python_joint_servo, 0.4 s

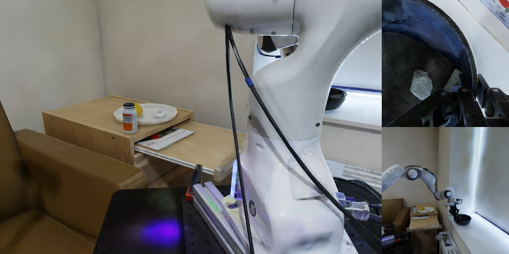R joints -25 49 2 -85 -24 138 -10, 663 -336 137, 1 -27 -96, -2 96 -27, 10. Camera -412 173 412, 94 -7 -34, -7 -100 0
arm.servo_j([-0.437, 0.854, 0.035, -1.476, -0.420, 2.404, -0.173])
arm.gripper.move(0.010)

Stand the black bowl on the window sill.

arm.servo_j([-0.434, 0.846, 0.033, -1.489, -0.420, 2.405, -0.163])
arm.gripper.move(0.036)
